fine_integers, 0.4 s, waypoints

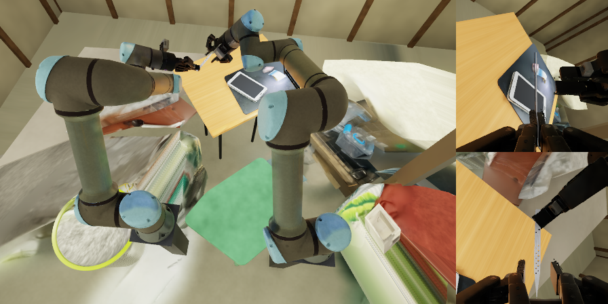R 715 181 205, 24 56 -79, 31 73 61, 34. L 668 239 174, 35 -81 -48, -25 -57 78, 3. Camera -190 20 1045, 46 3 -89, 11 -99 2
71452,18065,20475,5721,27958,9576,3381,66794,23932,17384,21112,-719,5366,313

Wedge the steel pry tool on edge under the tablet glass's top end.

71357,17380,21291,5710,27931,9569,3349,66786,23929,17383,21112,-726,5367,10
